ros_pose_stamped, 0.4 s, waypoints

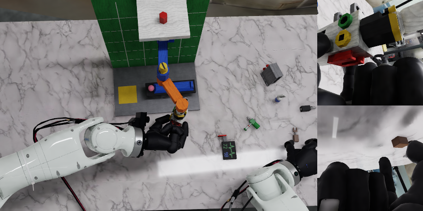R 357 -491 34, 76 -4 -65, 5 100 0, 33, tips -20 -133 199, -7 -172 193, -30 -137 94, -13 -136 82, 2 -128 80. L 406 -82 177, 82 -33 -46, -38 -92 -2, 33, tips -36 144 188, -25 178 183, -29 139 86, -18 136 76, 1 130 70. Camera 165 -24 1124, 29 0 -96, -2 -100 0
right_pose: {position: {x: 0.3573, y: -0.4909, z: 0.0335}, orientation: {x: 0.024, y: 0.908, z: -0.012, w: 0.418}}
right_gripper: {position: 0.0335}
right_thumb: {thumb_x: -0.0196, thumb_y: -0.1335, thumb_z: 0.1994}
right_index: {index_x: -0.0071, index_y: -0.1718, index_z: 0.1929}
right_middle: {middle_x: -0.0297, middle_y: -0.1375, middle_z: 0.0945}
right_ring: {ring_x: -0.0133, ring_y: -0.1362, ring_z: 0.0825}
right_little: {little_x: 0.0019, little_y: -0.1284, little_z: 0.0802}
left_pose: {position: {x: 0.4059, y: -0.0820, z: 0.1773}, orientation: {x: 0.836, y: -0.171, z: 0.512, w: 0.095}}
left_gripper: {position: 0.0332}
left_thumb: {thumb_x: -0.0356, thumb_y: 0.1440, thumb_z: 0.1881}
left_index: {index_x: -0.0248, index_y: 0.1778, index_z: 0.1832}
left_middle: {middle_x: -0.0289, middle_y: 0.1388, middle_z: 0.0855}
left_ring: {ring_x: -0.0179, ring_y: 0.1357, ring_z: 0.0756}
left_little: {little_x: 0.0010, little_y: 0.1302, little_z: 0.0696}

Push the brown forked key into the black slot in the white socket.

right_pose: {position: {x: 0.3833, y: -0.4913, z: 0.0115}, orientation: {x: 0.026, y: 0.910, z: -0.018, w: 0.414}}
right_gripper: {position: 0.0297}
right_thumb: {thumb_x: -0.0196, thumb_y: -0.1332, thumb_z: 0.1995}
right_index: {index_x: -0.0072, index_y: -0.1719, index_z: 0.1930}
left_pose: {position: {x: 0.4156, y: -0.1022, z: 0.1773}, orientation: {x: 0.836, y: -0.171, z: 0.513, w: 0.096}}
left_gripper: {position: 0.0000}
left_thumb: {thumb_x: -0.0359, thumb_y: 0.1443, thumb_z: 0.1880}
left_index: {index_x: -0.0249, index_y: 0.1780, index_z: 0.1832}
